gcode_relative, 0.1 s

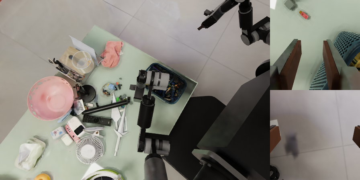R 407 -479 158, 28 1 -96, -2 -100 -2, 74. L 425 91 131, 3 -2 -100, 50 -87 4, 21. Camera 268 311 1146, 18 -20 -96, -76 -66 0

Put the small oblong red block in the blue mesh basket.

T2 G91 G1 X2.3 Y4.0 Z-6.9 A0.3 B0.2 C7.3 S20.5
